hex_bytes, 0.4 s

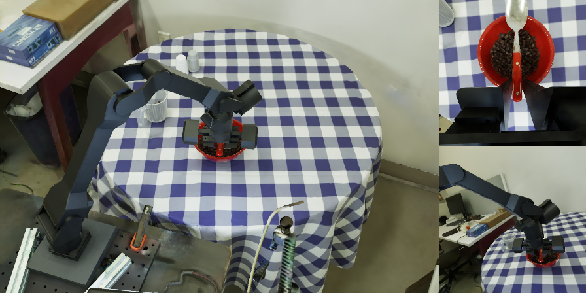R -4 817 736, -2 94 33, 100 4 -8, 13. Camera 903, 0 74 67, 100 1 0

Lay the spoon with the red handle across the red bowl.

7937FC8987F4805807B7A
